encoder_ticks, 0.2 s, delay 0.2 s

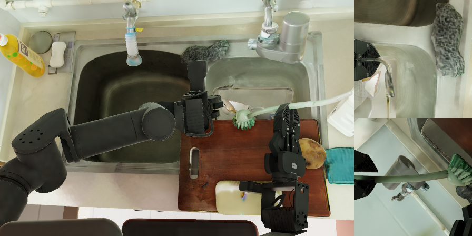R joints 33 -51 25 -119 112 50 20, 400 -312 370, 99 -9 -6, 11 74 67, 13. L joints -57 2 -91 -67 115 9 58, 486 -134 187, 45 -16 -88, -3 -99 16, 2. Camera 154 -200 1186, 26 17 -95, 5 -99 -16
2425,1472,2328,693,3327,2616,2271,13,1397,2068,1015,1288,3360,2145,2711,2

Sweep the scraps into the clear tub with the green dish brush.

2615,1393,2295,593,3392,2725,2301,0,1397,2068,1015,1288,3360,2145,2711,0
